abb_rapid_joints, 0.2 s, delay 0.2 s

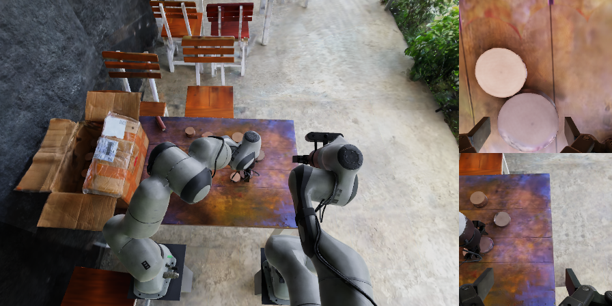R joints -6 -63 -6 -163 -1 126 -9, 350 -345 385, 46 -1 -89, 0 -100 1, 88. L joints -42 36 0 -110 -2 147 -128, 460 -122 18, 0 0 -100, 100 -4 0, 88. Camera -149 -35 1277, 50 1 -86, 4 -100 1
T_ROB_R: MoveAbsJ [-5.8,-62.9,-5.9,-162.6,-1.5,126.0,-9.2], vmax, fine, tool0;
T_ROB_R: g_MoveTo 87.6;
T_ROB_L: MoveAbsJ [-42.0,35.7,0.2,-110.4,-1.9,146.5,-128.0], vmax, fine, tool0;
T_ROB_L: g_MoveTo 87.8;

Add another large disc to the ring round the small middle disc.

T_ROB_R: g_MoveTo 87.7;
T_ROB_L: MoveAbsJ [-41.2,35.8,-0.7,-104.4,-0.6,140.4,-121.1], vmax, fine, tool0;
